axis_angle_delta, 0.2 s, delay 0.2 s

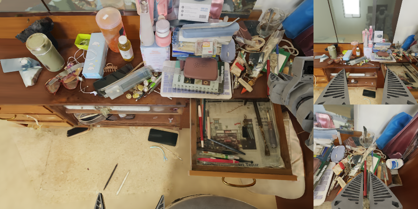R 719 -151 144, 72 -16 -67, -9 -99 14, 16. L 338 266 269, 93 2 -37, 2 -100 1, 119. Camera 370 192 717, 38 7 -92, 5 -100 -5

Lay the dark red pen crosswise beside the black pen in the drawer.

right position: 1.4 -0.4 -2.9; rotation: 0.10 0.99 0.07 4.7; gripper: 1.7
left gripper: 11.9
